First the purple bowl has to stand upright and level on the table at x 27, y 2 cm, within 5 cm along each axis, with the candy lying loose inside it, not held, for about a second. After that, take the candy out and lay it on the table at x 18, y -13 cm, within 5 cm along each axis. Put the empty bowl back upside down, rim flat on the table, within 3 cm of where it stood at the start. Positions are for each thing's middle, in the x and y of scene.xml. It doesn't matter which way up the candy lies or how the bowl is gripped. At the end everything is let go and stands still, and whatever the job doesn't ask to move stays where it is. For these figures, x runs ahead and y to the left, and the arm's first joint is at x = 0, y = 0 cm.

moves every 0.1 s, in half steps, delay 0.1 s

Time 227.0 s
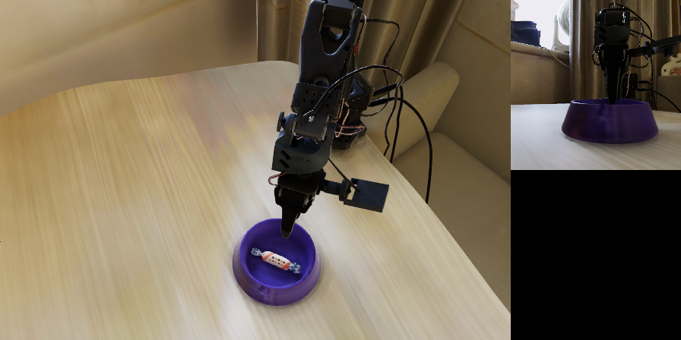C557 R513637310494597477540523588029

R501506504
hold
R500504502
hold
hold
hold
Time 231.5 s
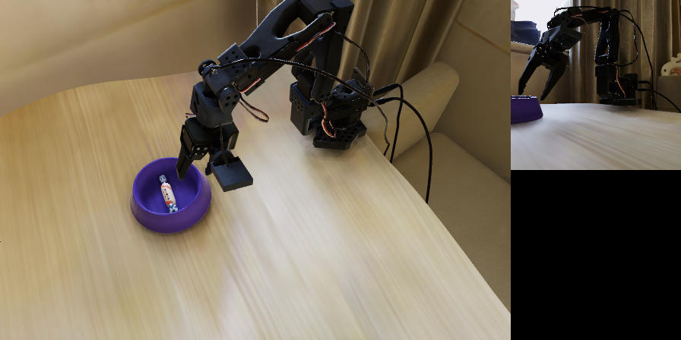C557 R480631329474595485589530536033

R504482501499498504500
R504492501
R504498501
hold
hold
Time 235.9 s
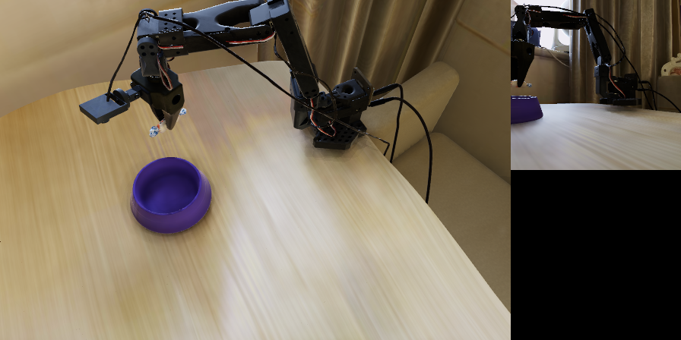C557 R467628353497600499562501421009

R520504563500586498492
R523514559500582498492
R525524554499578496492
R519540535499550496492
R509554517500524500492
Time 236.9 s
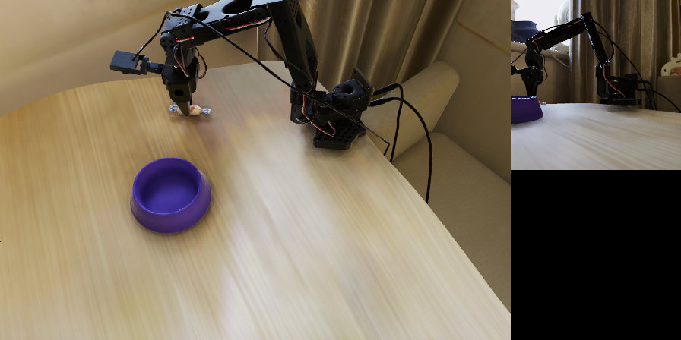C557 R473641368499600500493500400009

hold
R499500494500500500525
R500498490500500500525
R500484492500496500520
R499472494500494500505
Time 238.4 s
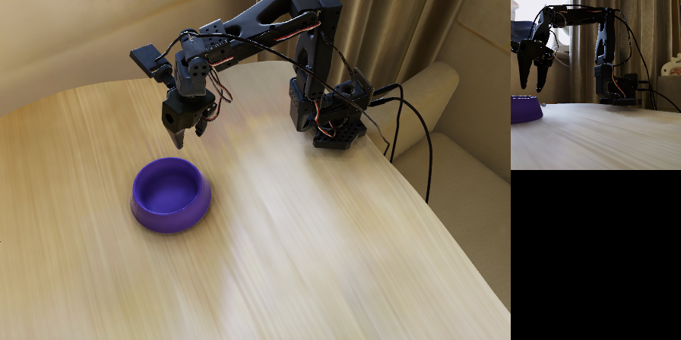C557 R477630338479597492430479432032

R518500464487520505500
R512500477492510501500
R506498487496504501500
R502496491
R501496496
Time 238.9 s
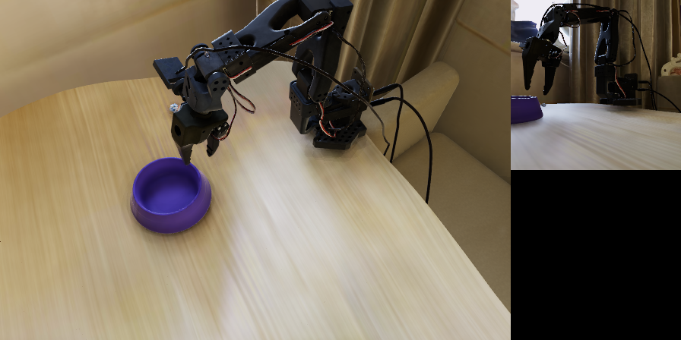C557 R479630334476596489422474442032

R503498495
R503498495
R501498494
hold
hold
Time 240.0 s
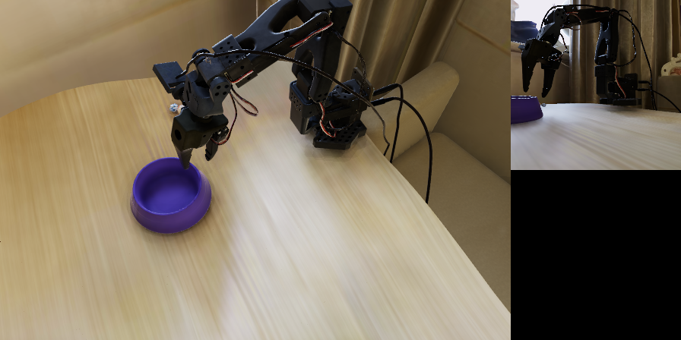C557 R478633332474596487424471442032

R498540498
R500530500500500500500
R502516502
R504508501
hold
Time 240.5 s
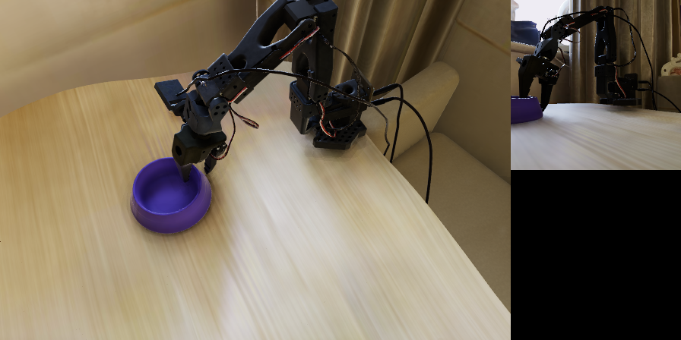C557 R478639332474596487424471442032

hold
R505502505502500498468
R510502508502500498468
R507502505500500500479
R503502504500502500482
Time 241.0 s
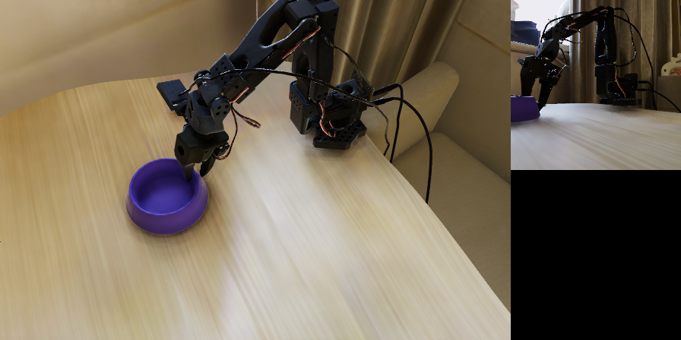C557 R479640332474596487424472442019

R500502502500500500482
R500500502500500500482
R498492498501490504490
R497484496502482510490
R488466482501456528490
R480452469502434544490
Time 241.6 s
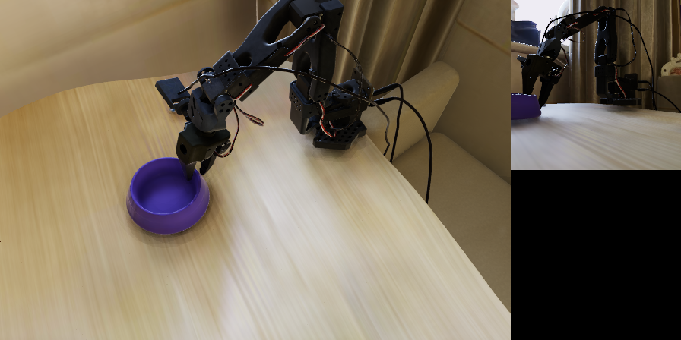C557 R479637331469594484437467430019

R478456459506422554490
R481464455509420559490
R486468450512420565490
R490470449515424566490
R493466444515428570490
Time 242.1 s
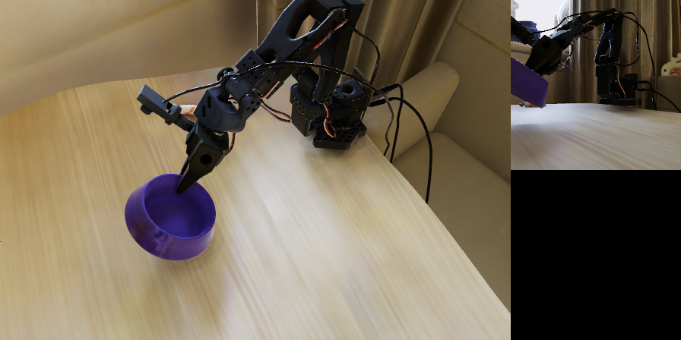C557 R474629320444572460521466408019

R497464440518430574490
R504462436517434578490
R510466437517440578490
R518470435517446580490
R524470432516450584490
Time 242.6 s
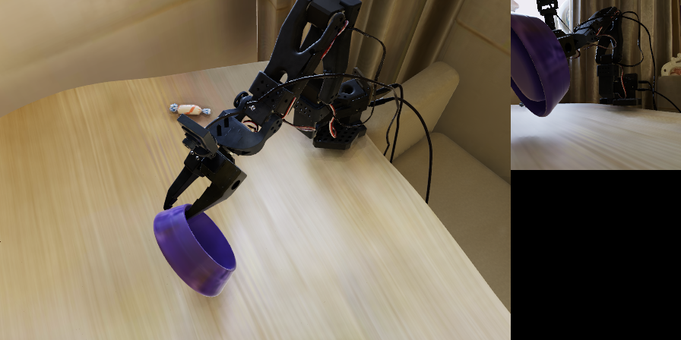C557 R476619303436536432576520438019

R532472431513456589490
R536476432509462590490
R544476431504468595490
R550482431500474596490
R558488432494482597490
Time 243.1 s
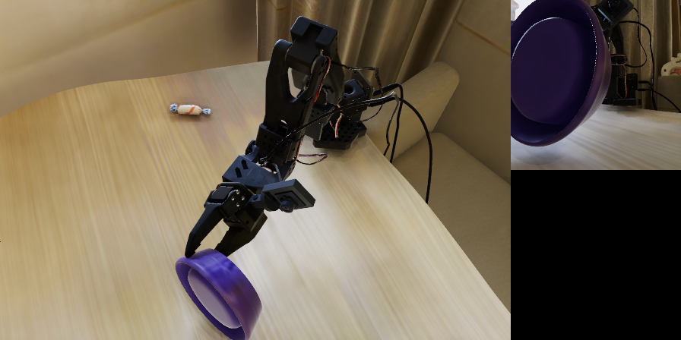C557 R486614285451493413545583467019

R563492435489490594490
R555502447486496576490
R545508457483500558490
R521514474488502531490
R507514484490500512490
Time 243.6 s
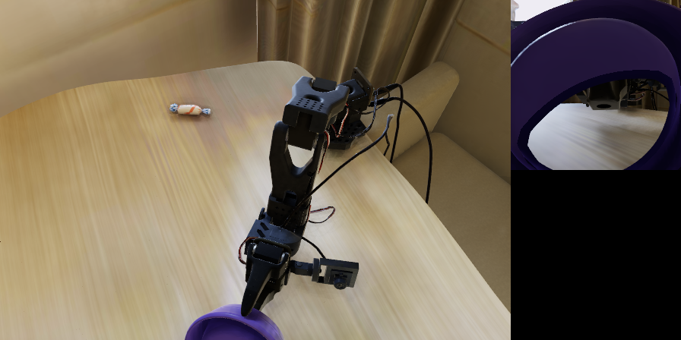C557 R499617272469461413493592462019

R499508494495500505490
hold
hold
hold
R500500500500500500540
R500500500500500500540
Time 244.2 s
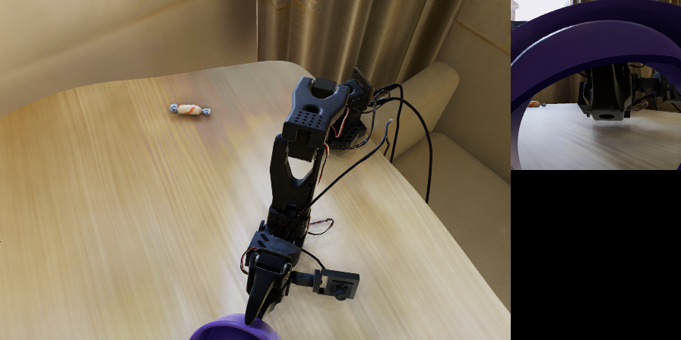C557 R498618272469458414491591459024

R500500500500500500540
R500500500500500500536
R500500500500500500523
R500500500500500500512
hold
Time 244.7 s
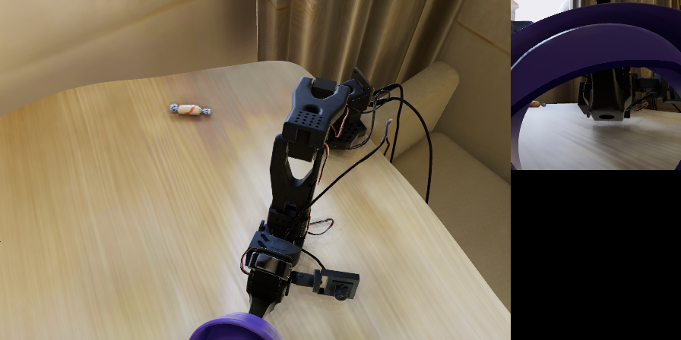C557 R498618272469458414491591459079

hold
hold
hold
R503504507510500498500
R505510513519500494500
R510518529537500489500
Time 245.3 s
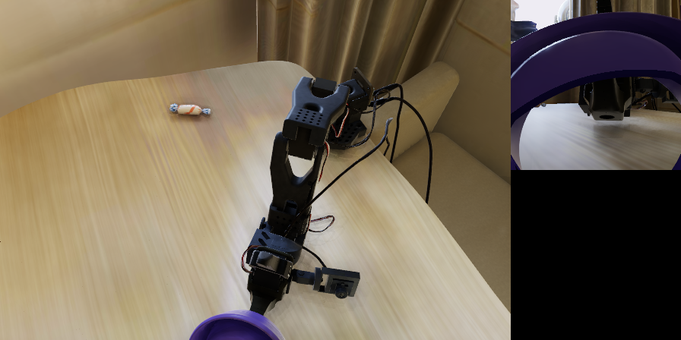C557 R499619273469465412492594465079

R514524540548500485500
R515530546548500485500
R515532548546500485500
R516528552542500486500
R516526552540500486500
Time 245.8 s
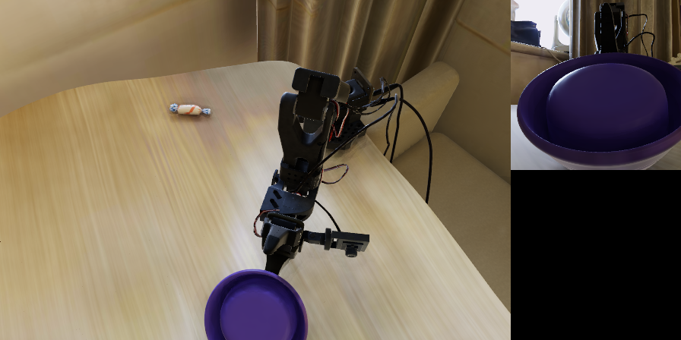C557 R503626285468506406505600505079

R516528552538500487500
R516526552533500490500
R516528552537500489500
R516528552538500487500
R512526542544500485500
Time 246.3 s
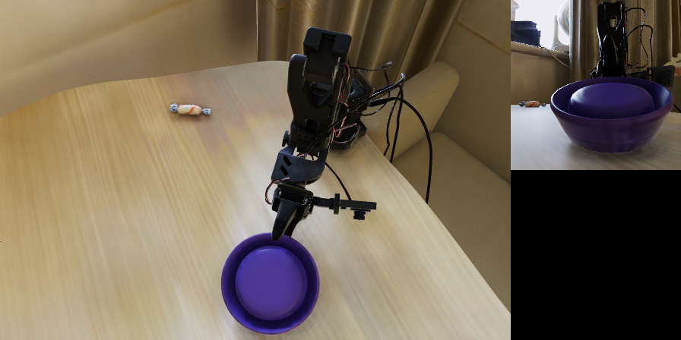C557 R508634298471541414516591538079

R509528535554500482500
R507514525552500482500
R506508519550500484500
R507502527540500486500
R512500541536500487500
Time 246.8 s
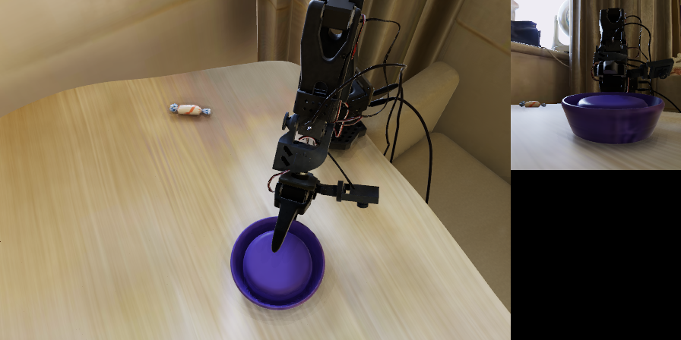C557 R511639306482581444528558576079

R515486546523500492500
R516474552513500495500
R514456542506500499500
R510438529
R505448515
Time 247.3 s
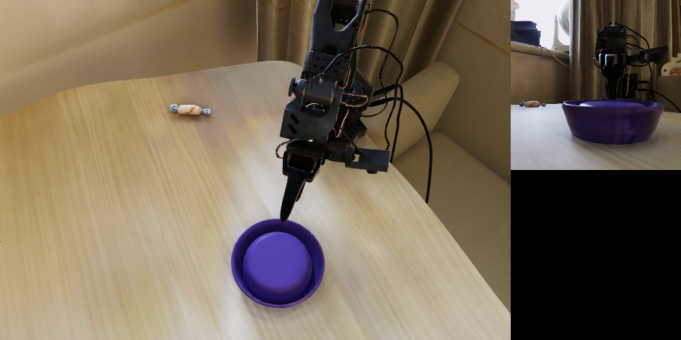C557 R514630318485589457531546583079

R503464506
R503486504
R500496500
hold
hold
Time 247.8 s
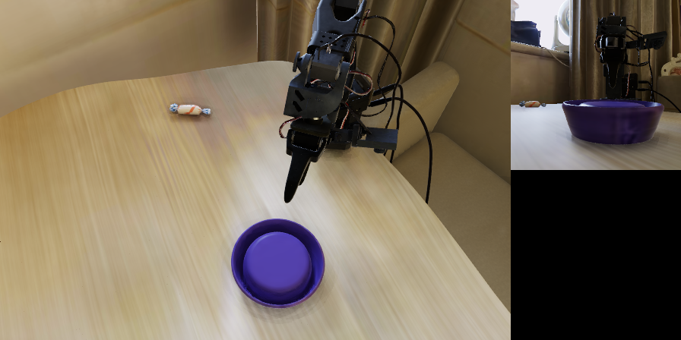C557 R515626318485588455530547583079

hold
hold
hold
hold
hold
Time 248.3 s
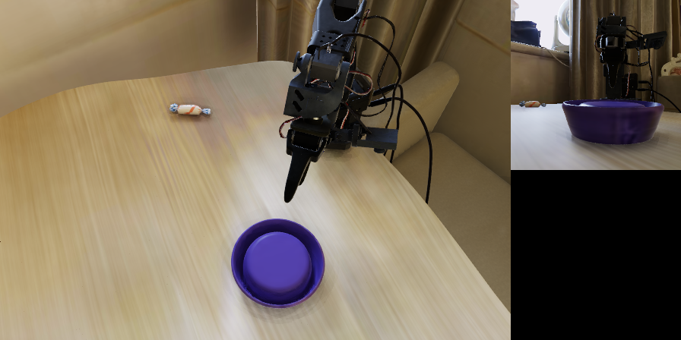C557 R515626318485588455530547583079

hold
hold
hold
hold
hold
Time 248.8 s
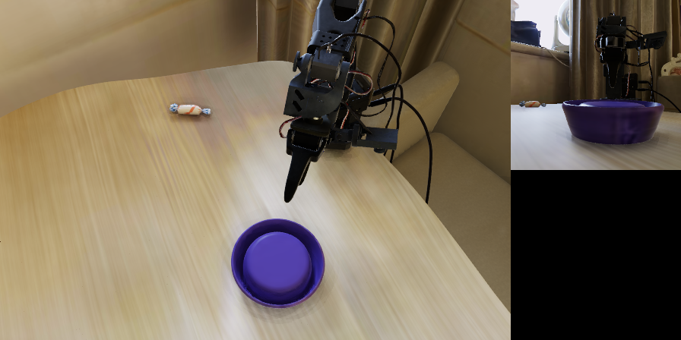C557 R515626318485588455530548583079

done
